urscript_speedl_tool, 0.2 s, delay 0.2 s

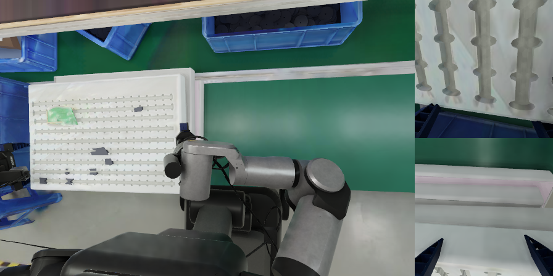R -258 802 -37, -37 92 11, 2 13 -99, 102. L -833 798 -88, 13 96 24, 2 24 -97, 102. Camera 995, -22 98 -1, 98 22 0

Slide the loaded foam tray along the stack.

speedl(in_tool([-0.007, 0.035, -0.004, 0.01, 0.03, -0.05]), a=5) # right
rq_move(0) # right
speedl(in_tool([0.000, 0.054, -0.015, 0.01, -0.01, -0.04]), a=5) # left
rq_move(0) # left
